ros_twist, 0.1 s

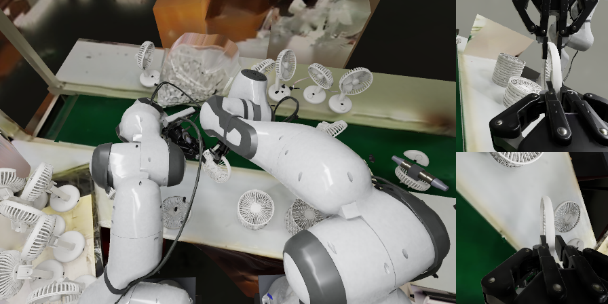R 435 17 235, -22 29 -93, -66 66 36, 19. L 462 69 188, -69 -73 5, -66 65 37, 11. Camera 26 -1 1052, 47 -1 -88, -3 -100 0

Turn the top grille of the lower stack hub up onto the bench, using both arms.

right_twist: {linear: {x: 0.000, y: 0.000, z: 0.000}, angular: {x: 0.00, y: 0.00, z: 0.00}}
right_gripper: {position: 0.000}
left_twist: {linear: {x: 0.000, y: 0.000, z: 0.000}, angular: {x: 0.00, y: 0.00, z: 0.00}}
left_gripper: {position: 0.000}
